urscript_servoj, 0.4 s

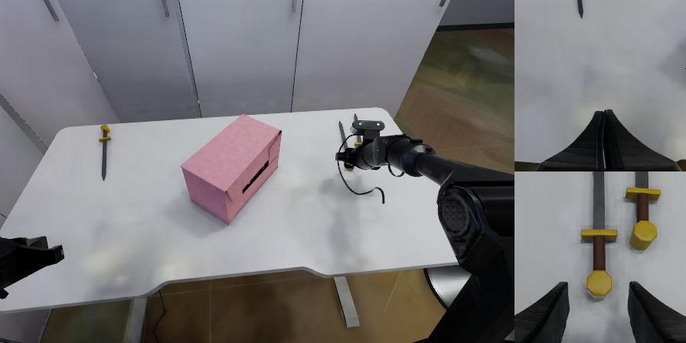R joints -5 108 -70 -2 18 6, 483 -326 56, 61 -9 -78, -14 -99 0, 41. L joints 43 40 -44 -31 65 39, 195 324 215, 70 9 -71, 12 -99 0, 0. Camera -15 -10 607, 65 -5 -76, -7 -100 0
servoj([-0.0794, 1.8847, -1.2219, -0.0409, 0.3166, 0.1036]) # right
rq_move(150) # right
servoj([0.7585, 0.6923, -0.7729, -0.5359, 1.1328, 0.6773]) # left
rq_move(255) # left

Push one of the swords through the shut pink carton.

servoj([-0.0827, 1.9606, -1.2348, -0.0398, 0.2660, 0.1024]) # right
rq_move(148) # right
